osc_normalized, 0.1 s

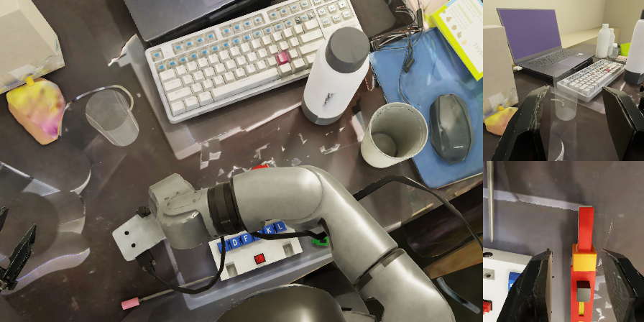R 222 93 53, -6 9 -99, 97 23 -4, 36. L 273 282 197, 68 -73 5, -74 -68 2, 40. Camera 108 26 984, 19 -6 -98, -30 -95 0

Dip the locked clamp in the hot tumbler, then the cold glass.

[-0.002, 0.038, -0.039, 0.004, 0.001, 0.010, 0.09, 0.000, 0.000, 0.000, 0.000, 0.000, 0.000, 0.01]
